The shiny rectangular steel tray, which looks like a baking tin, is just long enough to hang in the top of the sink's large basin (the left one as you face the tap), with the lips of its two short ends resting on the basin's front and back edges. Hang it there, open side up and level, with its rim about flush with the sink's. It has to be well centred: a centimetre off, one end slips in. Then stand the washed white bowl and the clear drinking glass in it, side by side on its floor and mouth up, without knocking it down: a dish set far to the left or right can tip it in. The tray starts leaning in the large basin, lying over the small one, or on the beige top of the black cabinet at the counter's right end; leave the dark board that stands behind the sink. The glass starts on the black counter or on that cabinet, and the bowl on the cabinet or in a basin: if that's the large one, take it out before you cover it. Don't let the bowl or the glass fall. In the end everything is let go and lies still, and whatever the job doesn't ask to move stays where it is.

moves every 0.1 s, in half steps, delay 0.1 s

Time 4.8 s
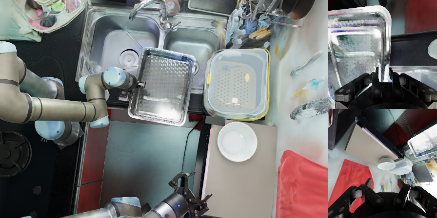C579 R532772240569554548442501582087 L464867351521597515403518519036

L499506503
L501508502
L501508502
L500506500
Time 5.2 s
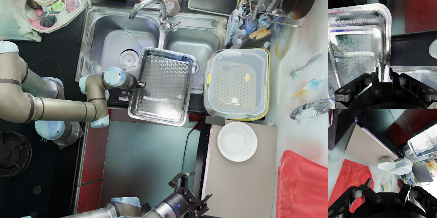C579 R532772240569554548442501582087 L464868351521597515403518519036

L498506501
L498506501
L501506502
hold
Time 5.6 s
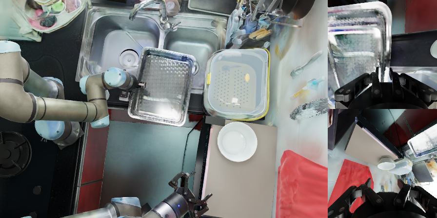C579 R532772240569554548442501582087 L464869351521597515403518519036

hold
hold
hold
L500498500501500497464
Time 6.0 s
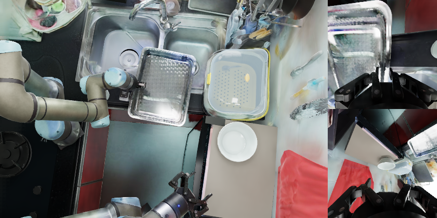C579 R532772240569554548442501582087 L464869351521597515403518519036

L500500500502500499464
L497500499500500500466
L500500500500500500483
L497500499500500500485
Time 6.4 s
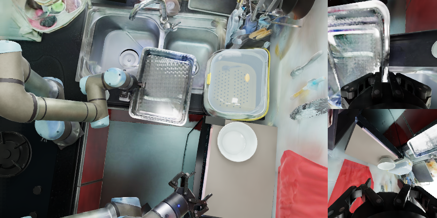C579 R532772240569554548442501582087 L464869351521597515403518519015

L498500501500500500485
L497502499501500502485
hold
hold
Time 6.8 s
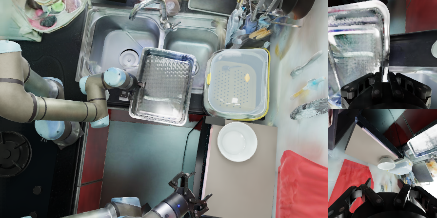C579 R532772240569554548442501582087 L464869351522596515404519519015

hold
hold
L497490499498500492490
L500476500496500481490
L502466499494500473490
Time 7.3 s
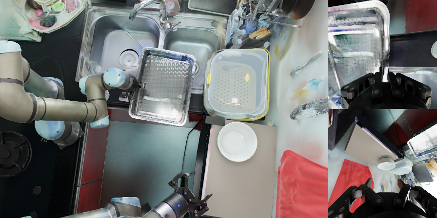C579 R532772240569554548442501582087 L464868351524596515404521518014

L503470501497500479486
L503470501495500480486
L504466500496500477486
L504464500494500473490
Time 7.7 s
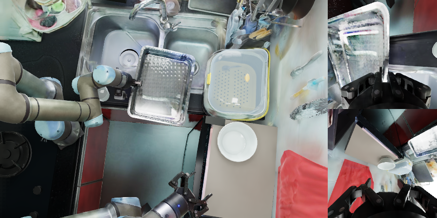C579 R532772240569554548442501582087 L464862351538592511408536518014

L504470500497500479490
L503470501497498483490
L504468500498500485490
L504462500497500483490
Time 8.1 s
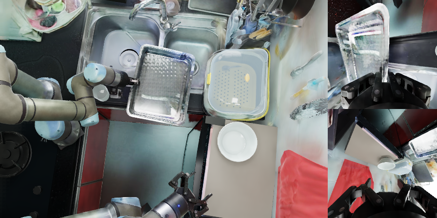C579 R532772240569554548442501582087 L465858351548587510413546517013

L505464501497500483490
L503466501497498483490
L503480501498500489490
L502490499
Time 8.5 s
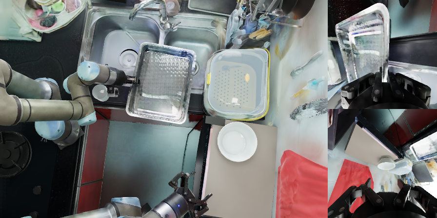C579 R532772240569554548442501582087 L465852351556583509417554515013

L503496501
L503496501
L503496501
L503496501
L503496501
L503496501
L501496502
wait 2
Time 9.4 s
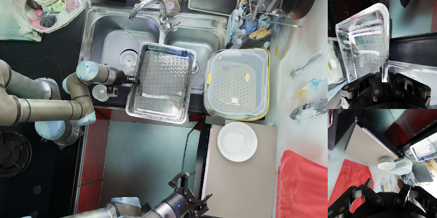C579 R532772240569554548442501582087 L465851351557582508418555516013

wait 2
L497500506
L484498528500498504490
L463494556501498509490
L440490581502496511490
